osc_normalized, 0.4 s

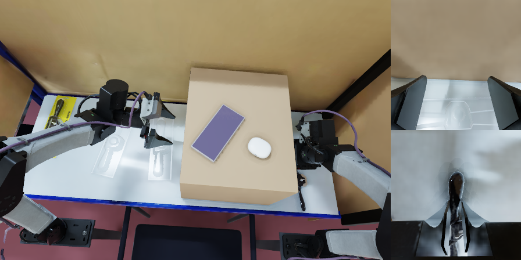R 271 -372 12, 33 3 -94, 9 -100 0, 15. L 313 73 149, 2 -96 -28, -100 -2 1, 86. Camera 1 -5 860, 40 0 -91, 6 -100 3

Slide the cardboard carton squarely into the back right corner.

[-0.009, -0.001, 0.209, -0.001, 0.011, 0.000, 1.00, 0.000, 0.000, 0.000, 0.000, 0.000, 0.000, -1.00]
